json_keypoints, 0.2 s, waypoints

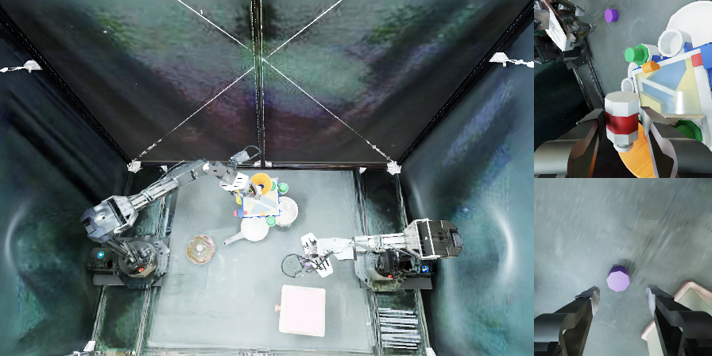R 5 -203 91, 1 0 -100, -90 -44 -1, 49. L 190 23 245, -17 -68 -71, 32 65 -69, 34. Camera -188 -37 1241, 41 1 -91, 1 -100 -1
{"right": {"points": [4.2, -202.9, 210.8, 35.9, -187.8, 91.1, -25.7, -217.8, 90.6]}, "left": {"points": [210.4, 104.7, 330.6, 199.2, 40.5, 226.3, 181.7, 5.6, 263.7]}}

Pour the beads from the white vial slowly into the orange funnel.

{"right": {"points": [10.4, -255.1, 312.9, 44.8, -250.1, 192.8, -24.4, -259.6, 192.9]}, "left": {"points": [221.1, 101.0, 338.3, 195.6, 35.4, 239.1, 186.3, 8.5, 267.3]}}
